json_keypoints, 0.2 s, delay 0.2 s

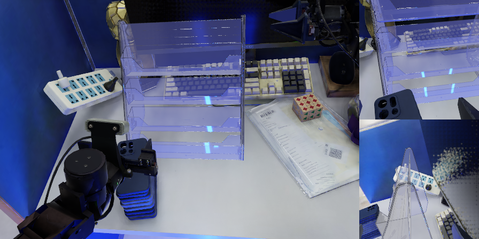R 580 -102 306, 6 100 -1, 95 -7 -30, 88. L 293 213 227, 95 -13 -28, -14 -99 -1, 88. Camera -121 2 766, 65 15 -74, 9 -99 -12
{"right": {"points": [572.5, -221.4, 307.6, 528.9, -98.1, 322.1, 631.6, -105.1, 290.2]}, "left": {"points": [179.1, 228.6, 261.4, 285.4, 159.3, 226.6, 300.6, 266.0, 227.8]}}

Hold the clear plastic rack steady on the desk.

{"right": {"points": [577.4, -214.5, 307.9, 530.9, -92.6, 324.3, 633.2, -96.6, 290.5]}, "left": {"points": [179.9, 228.6, 264.2, 286.5, 159.1, 231.1, 301.9, 265.8, 232.0]}}
